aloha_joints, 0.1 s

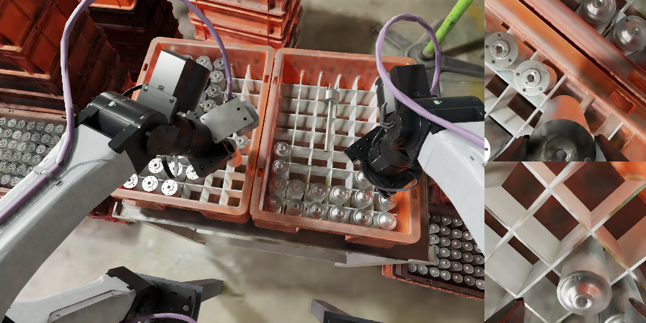R joints 11 94 69 -59 0 56, 306 -169 111, 10 2 -99, -71 -70 -9, 54. L joints -18 80 65 -52 12 30, 294 100 169, 30 -31 -90, -76 -65 -3, 33. Camera 94 -15 666, 33 15 -93, 17 -98 -10
[-0.306, 1.403, 1.128, -0.904, 0.204, 0.524, 0.37, 0.200, 1.642, 1.211, -1.038, -0.001, 0.986, 0.60]

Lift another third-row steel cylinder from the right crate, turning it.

[-0.302, 1.402, 1.142, -0.903, 0.219, 0.524, 0.20, 0.202, 1.640, 1.207, -1.049, 0.000, 0.992, 0.59]
